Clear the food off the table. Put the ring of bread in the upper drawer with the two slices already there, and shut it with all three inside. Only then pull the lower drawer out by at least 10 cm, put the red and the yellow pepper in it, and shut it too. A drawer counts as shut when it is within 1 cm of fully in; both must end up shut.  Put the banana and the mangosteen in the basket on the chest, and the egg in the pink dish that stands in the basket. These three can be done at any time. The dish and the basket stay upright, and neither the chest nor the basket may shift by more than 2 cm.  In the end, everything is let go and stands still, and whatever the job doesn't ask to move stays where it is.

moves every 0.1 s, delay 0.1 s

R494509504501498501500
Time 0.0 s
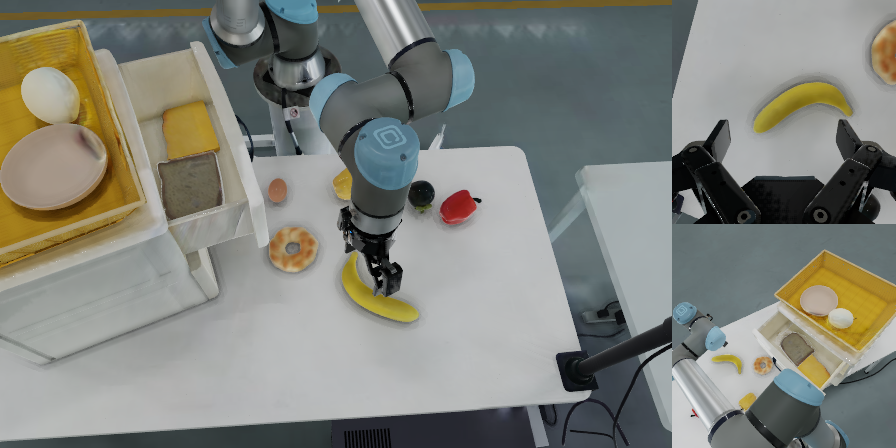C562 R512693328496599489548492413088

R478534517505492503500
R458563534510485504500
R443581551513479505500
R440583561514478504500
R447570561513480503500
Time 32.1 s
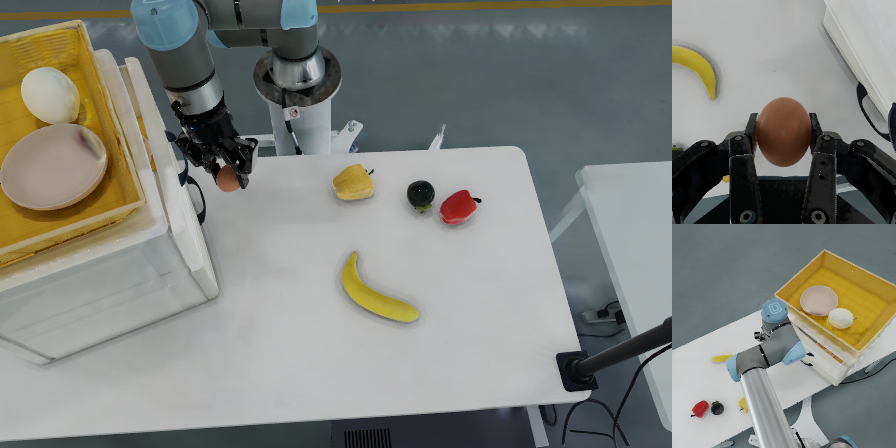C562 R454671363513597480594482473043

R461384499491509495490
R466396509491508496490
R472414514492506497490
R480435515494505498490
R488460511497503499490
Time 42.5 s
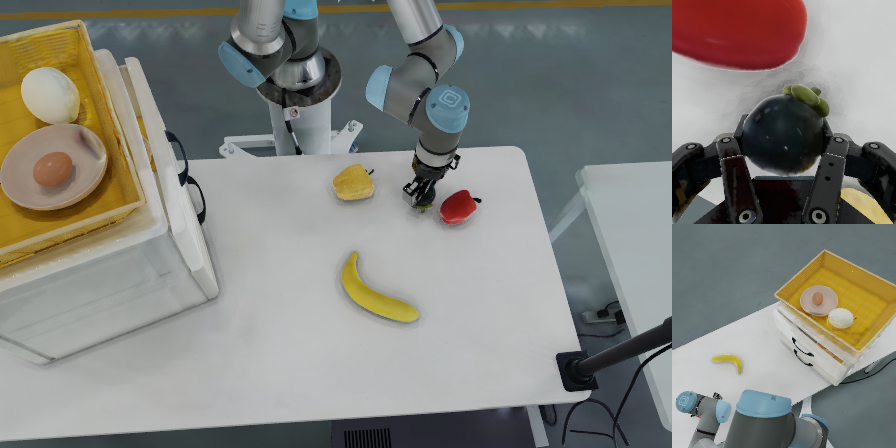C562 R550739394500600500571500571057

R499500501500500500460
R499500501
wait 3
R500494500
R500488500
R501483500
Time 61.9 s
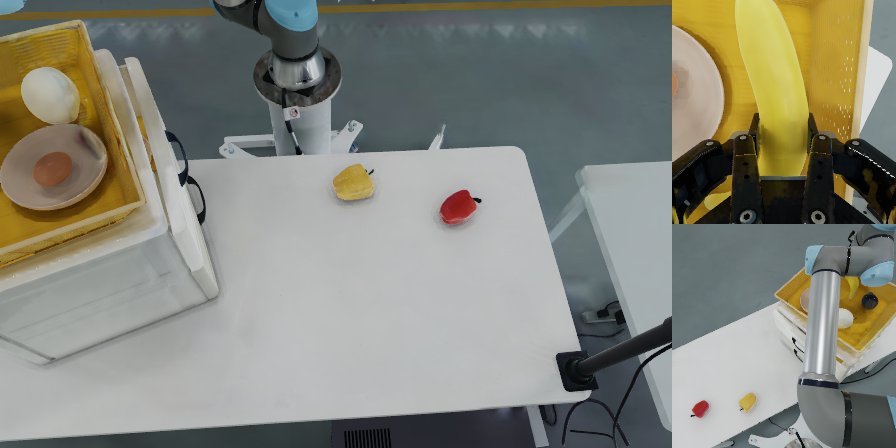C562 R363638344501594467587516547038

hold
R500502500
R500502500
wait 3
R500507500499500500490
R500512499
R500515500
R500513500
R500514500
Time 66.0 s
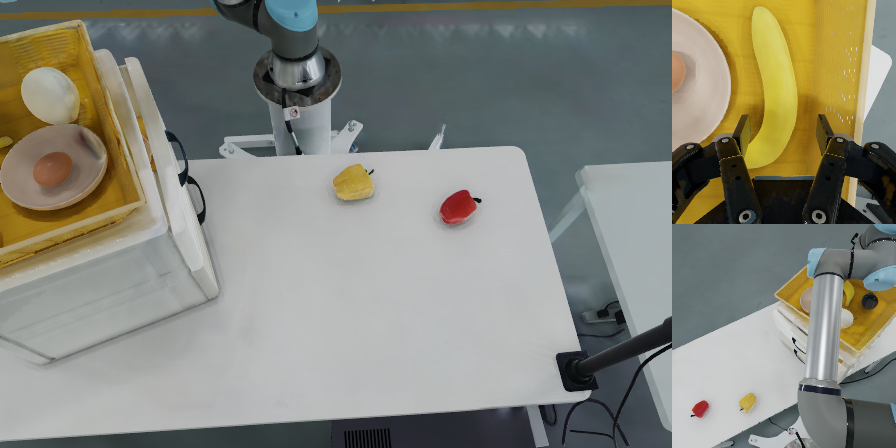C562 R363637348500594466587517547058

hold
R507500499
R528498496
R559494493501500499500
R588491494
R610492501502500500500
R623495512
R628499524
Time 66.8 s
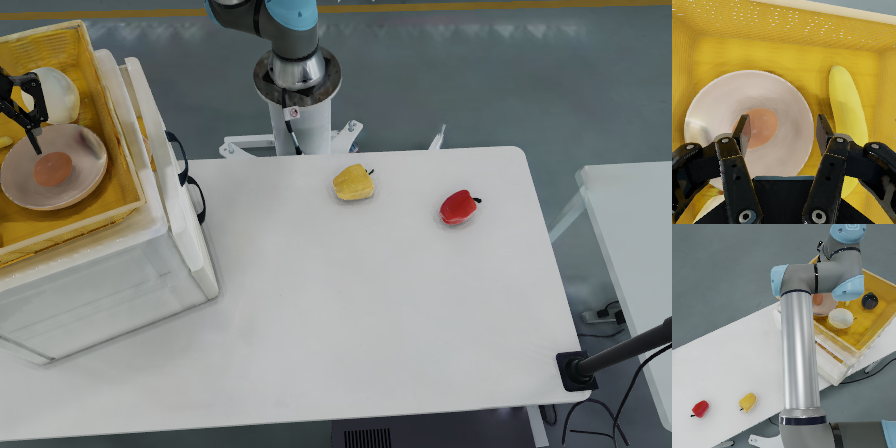C562 R398634347501595468587515547058

R625505536
R616512546
R601519553
R585523555499500501500
R568525553
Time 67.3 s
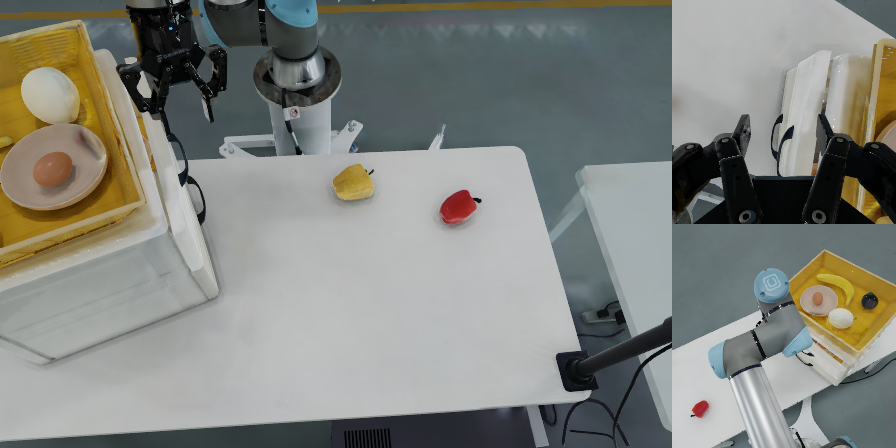C562 R451639365501595468587516548058

R551524545498500500500
R535521535
R520514521
R508507509
R502502501
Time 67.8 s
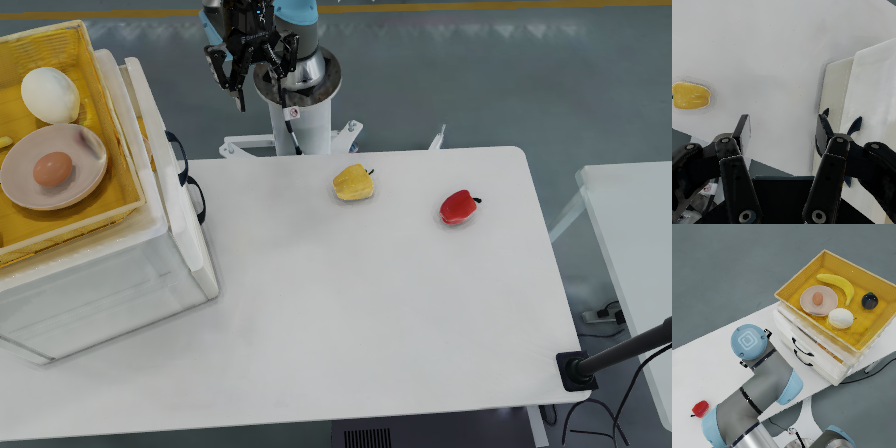C562 R470648382501594466587517547058

hold
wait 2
R497511496500501502500
R489537488501504507500
R478573481502507514500
R466603480503510520500
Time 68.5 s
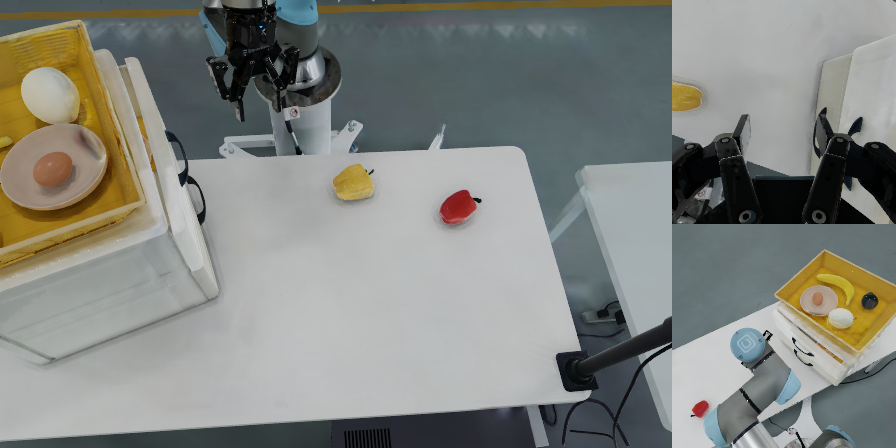C562 R468656379494594467587521545058

R455618489503511525500
R447618504502510527500
R444605519501508527500
R447584528500507524500
R456559529499505520500
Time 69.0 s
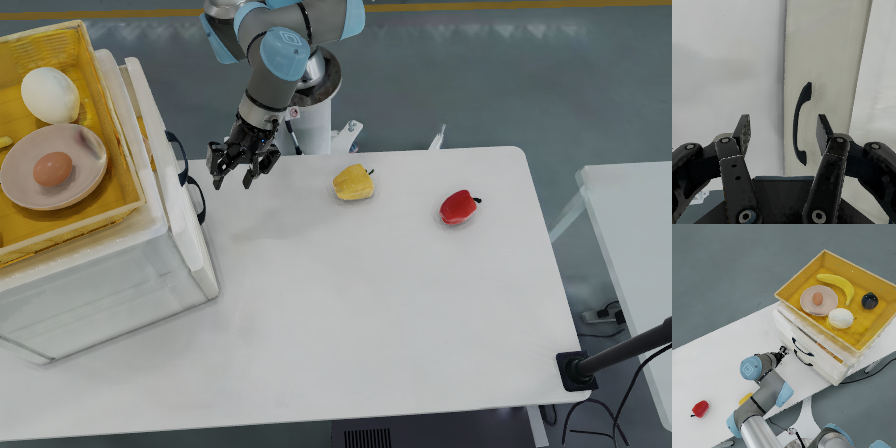C562 R446706380454585473578553533058

R471534521499503513500
R487514510500501506500
R497503502
hold
hold
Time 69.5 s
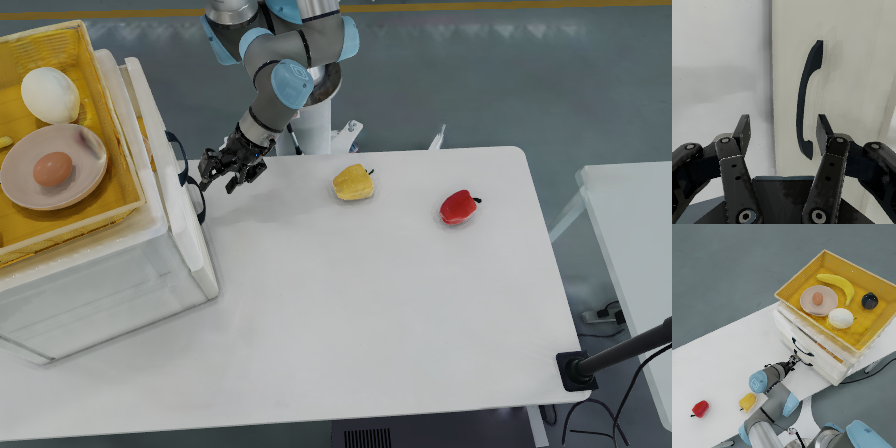C562 R436718386440576475570565530058

hold
R496505499
R493509497
R490513496500499500500
R492510497
R492510498
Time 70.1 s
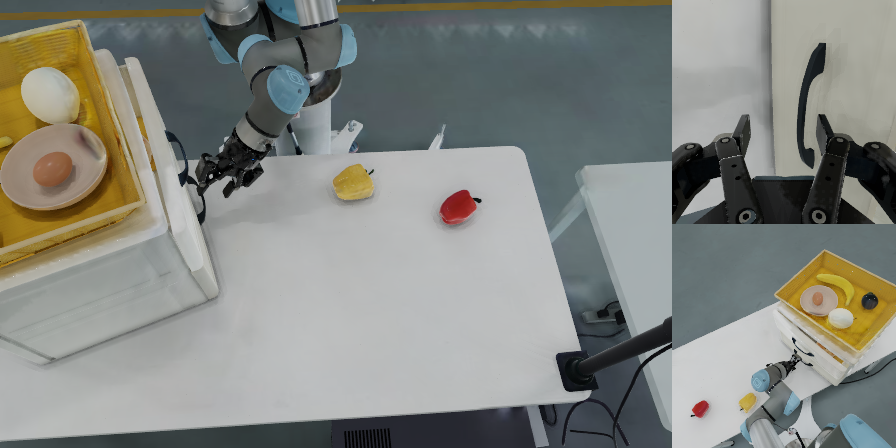C562 R434721385441576475570565530058

R492509498
R491511497
R492511497
R494509498
R495506499
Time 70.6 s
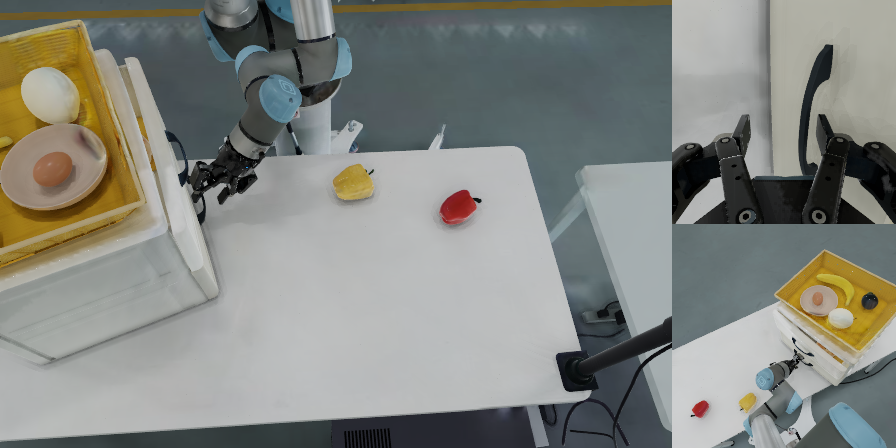C562 R431725384441576474570565530058

R503503502
R510502505
R510500505
R509499505
R511500505
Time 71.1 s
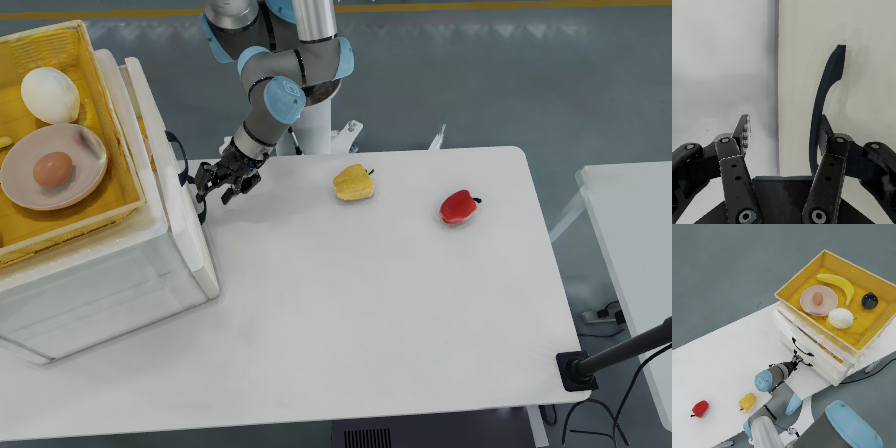C562 R433727385441576475570564530058

R515500507
R515500507
R515500507
R515500507
R515500507
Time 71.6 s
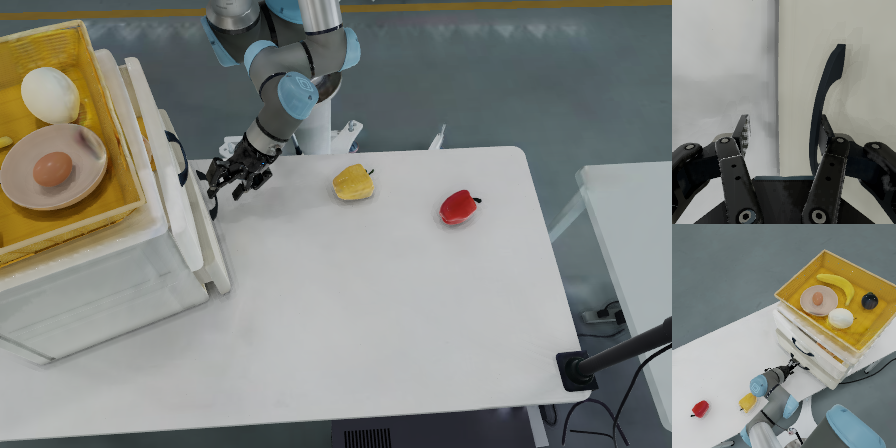C562 R439726387441576475570565530058

R515500507
R515500507
R515500507
R515500507
R515500507
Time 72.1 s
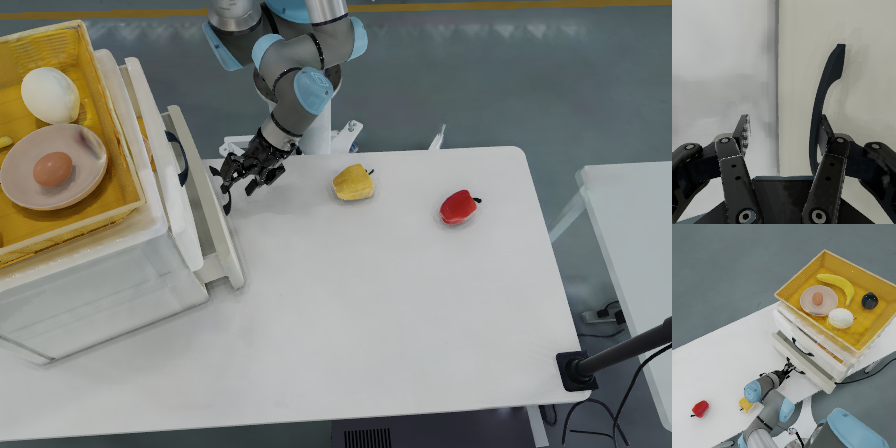C562 R446726390441576474570565530058

R515500507
R515500507
R515500507
R515500507
R515500507
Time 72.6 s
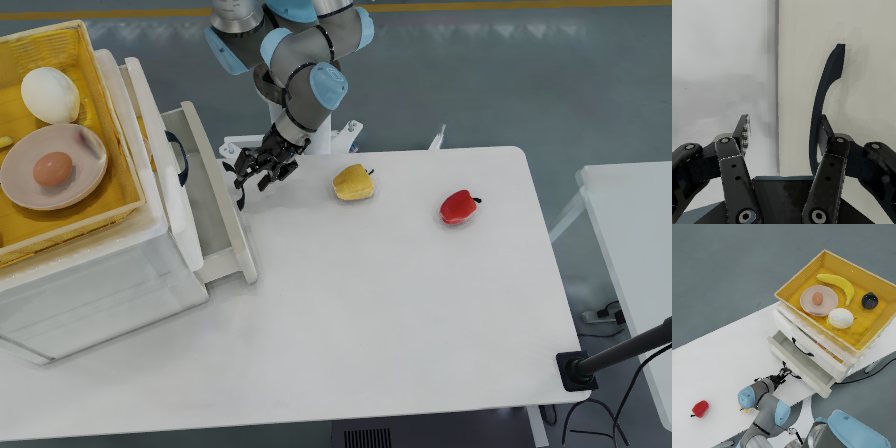C562 R453726393441576474570565530058

R515501507
R515501507
R515500507
R515500507
R515500507
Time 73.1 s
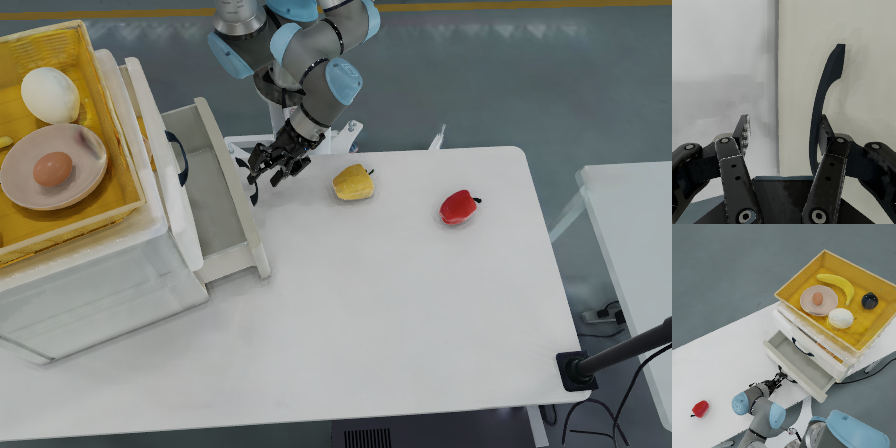C562 R460726396441576474570565530058

R515500506
R515500506
R515500506
R516500507
R516500507
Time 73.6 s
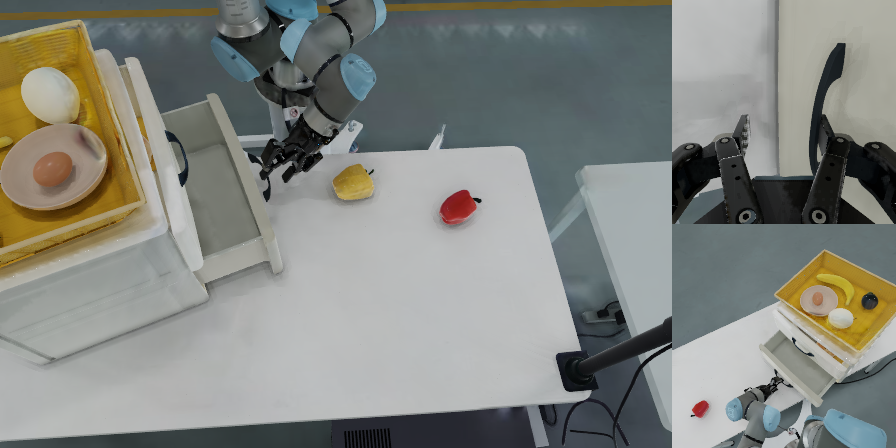C562 R466726399440576475570565530059

R516500506
R509500504
R507500503
R506500503
R508495504
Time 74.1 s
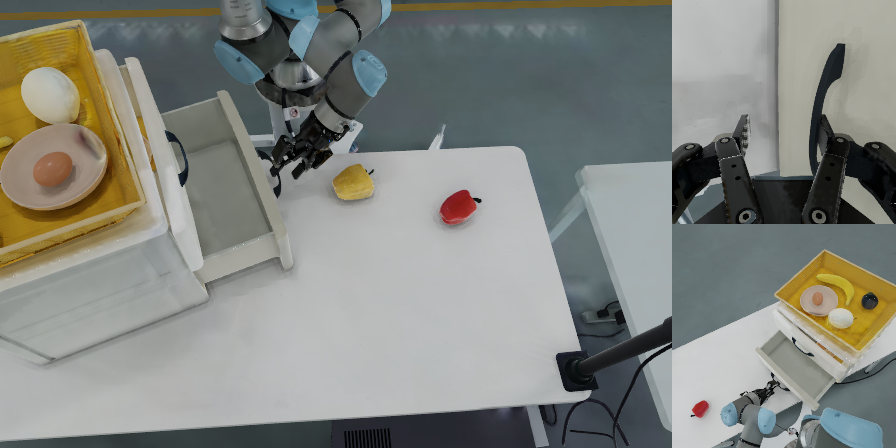C562 R471726401441576474570565530058

R508490504
R508485503
R505491502
R506491502499500499530
R507491503500500499530
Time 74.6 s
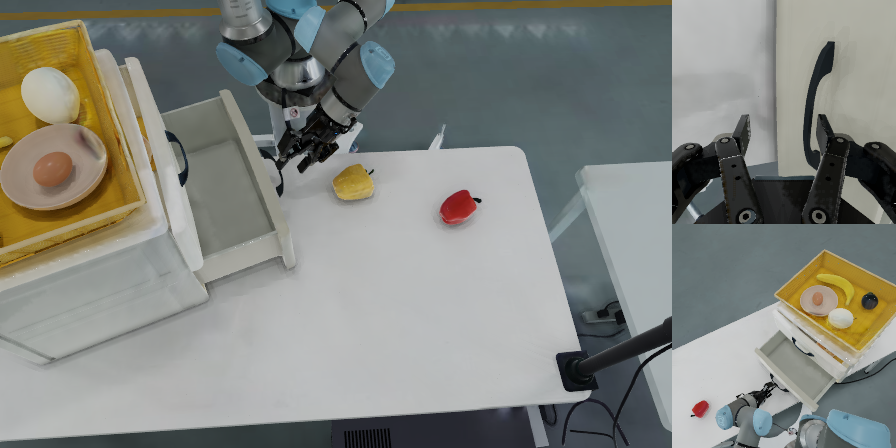C562 R474722402441576474570565530059

R510487504500500500529
R510487504500500500517
R508490503500500500505
R504495502
hold
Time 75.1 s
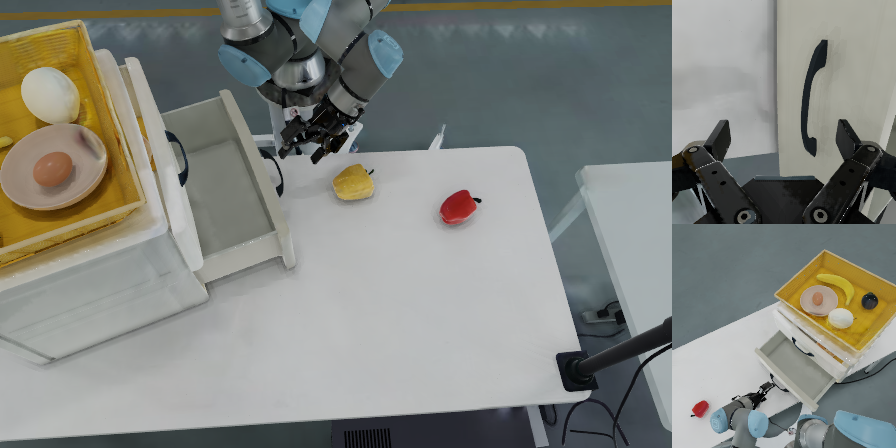C562 R478717404441577474570564530088

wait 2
R500501500499501499500
R502502501498504497500
R505504502496509494500
R508506503495515491500
R512507503493519488500
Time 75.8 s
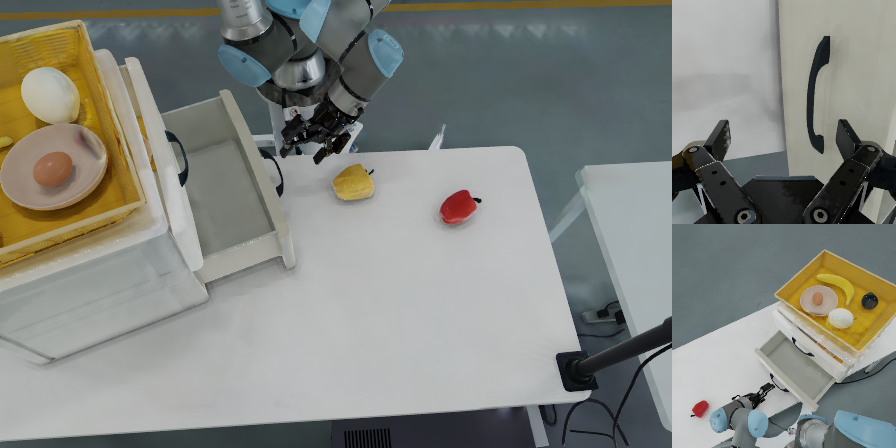C562 R479718405443579476575562523088

R515508503492523486500
R518508502491526484500
R520509502492530483500
R522508501492532482500
R524507500492534482500
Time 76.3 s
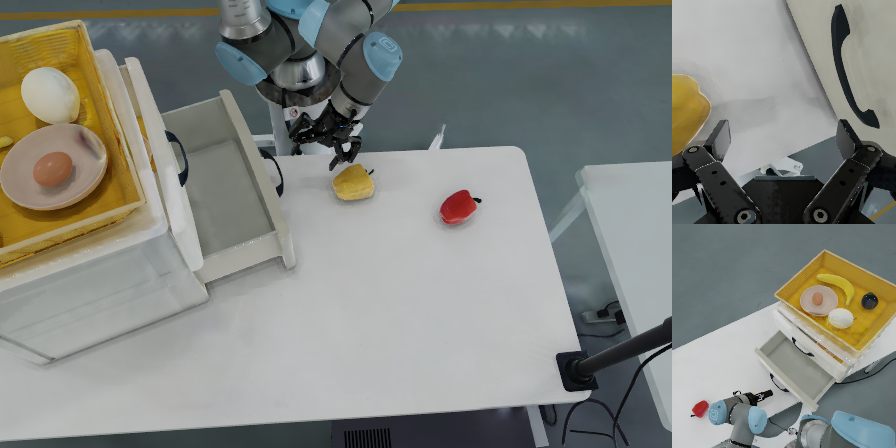C562 R487722406456589486589542482088

R526506499492535482500
R527504498494536483500
R527503497495535483500
R527501495496534484500
R526500494497532485500
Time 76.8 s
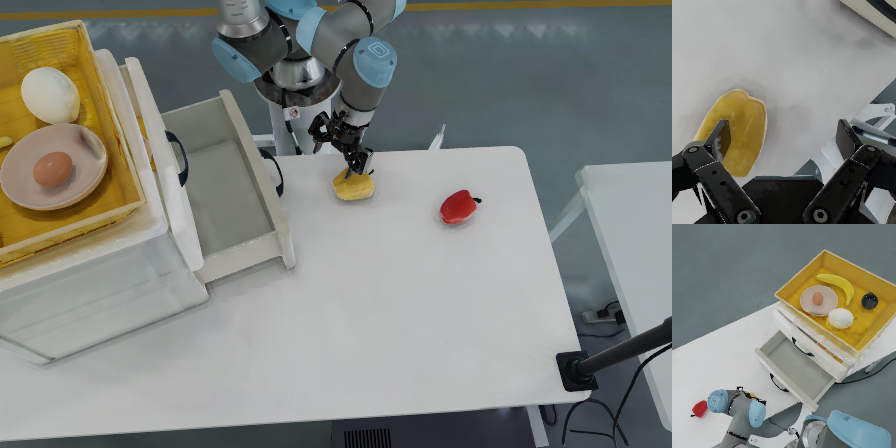C562 R499724405477597495572514432088

R524498493499530486500
R521498494499527488500
R518498494500523490500
R515497495500519492500
R511497495501514494500
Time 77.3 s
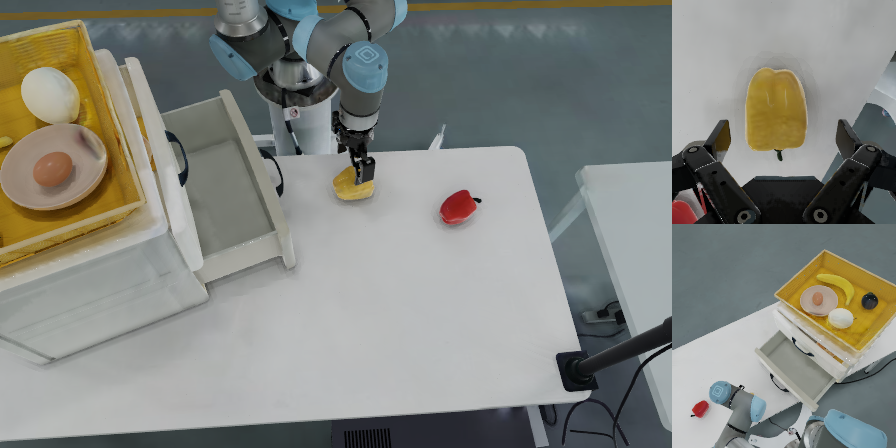C562 R509724403496600499537501407088

R507498497500509496500
R503500498500504498500
hold
hold
hold
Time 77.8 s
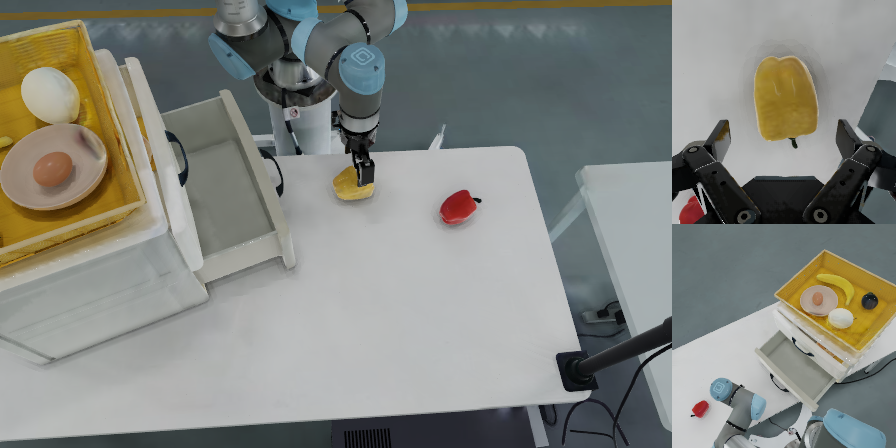C562 R512723402500600500527500404088

hold
R500506500
R500512501
R500516501500499501500
R500512501
R500512500
R500514500
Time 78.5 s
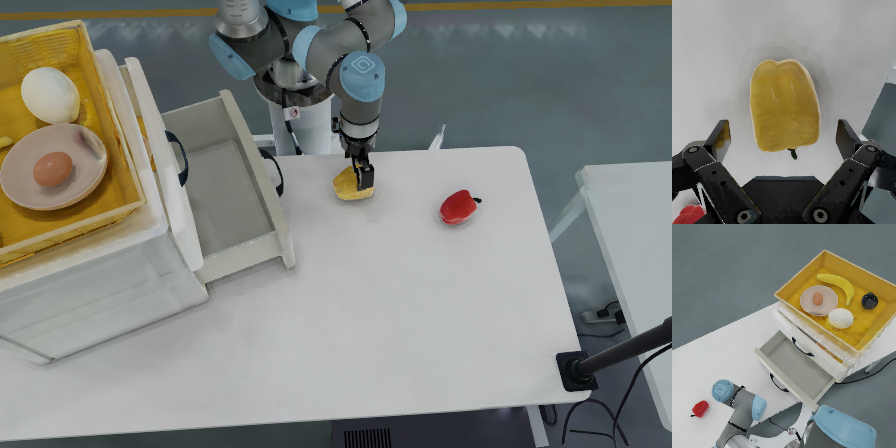C562 R512728402500600500528500404088

R500517500
R500511500
R500510500
R500511500
R500514500
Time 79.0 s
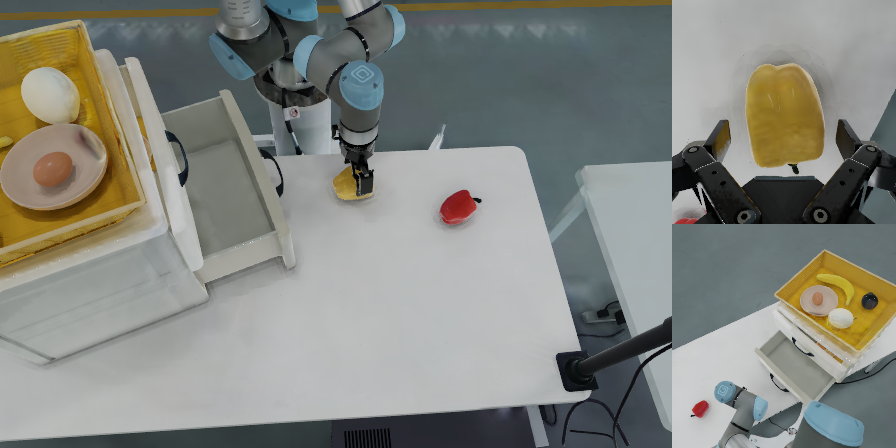C562 R512734402500600500528500404088

R500512500
R500510500
R500509500
R500505500500500500460
R500502500500500500460
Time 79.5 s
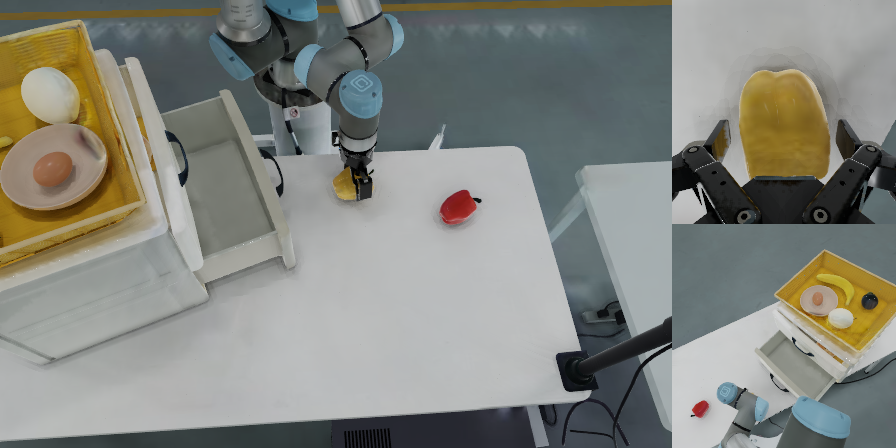C562 R512739402500600500528500404088

R500500500500500500460
R500500500500500500460
R500500500500500500460
R500500500500500500460
R500500500500500500460
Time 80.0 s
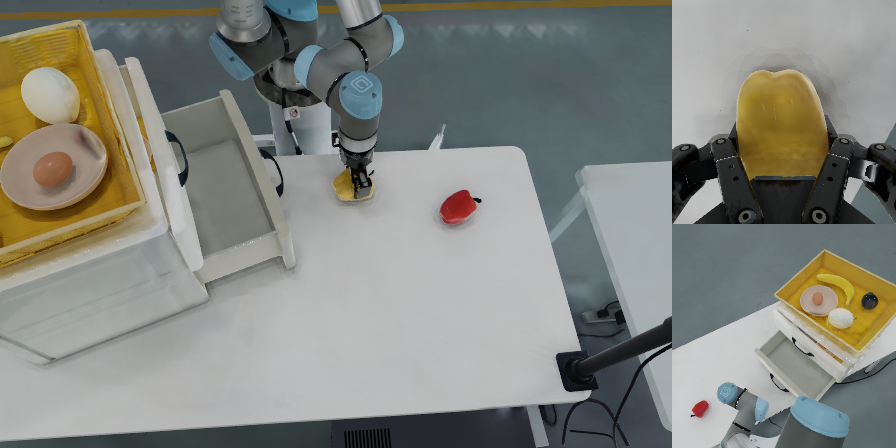C562 R512739402500600500528500404063

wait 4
R500494500
R500488500
R500483500
R500483499
R500483499
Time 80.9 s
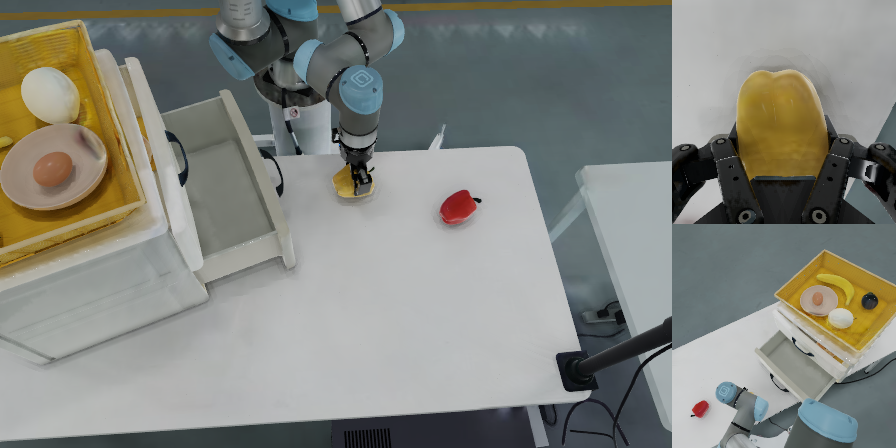C562 R511735402500600500528500404063

R500489499
R501495500
R501499500
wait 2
R495492491499500501490
R480472472496502503490
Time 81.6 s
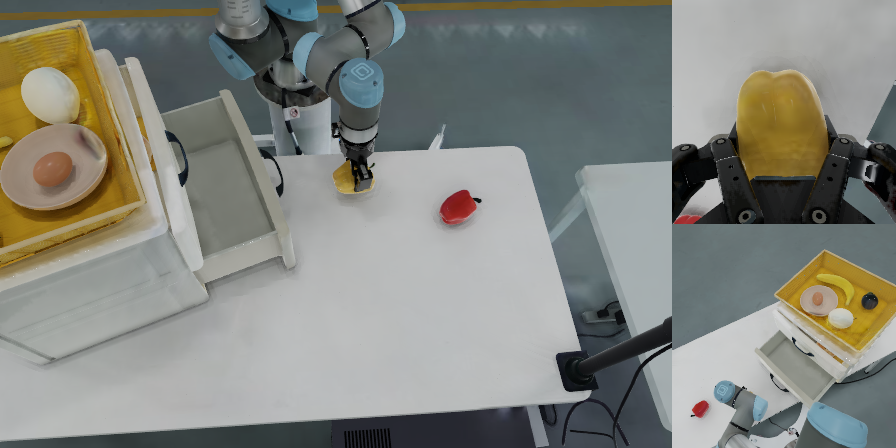C562 R511731402500600500528500404063

R457444450493504507490
R434420440491505510490
R421409447491505512490
R422415463493505512490
R443440480496503508490
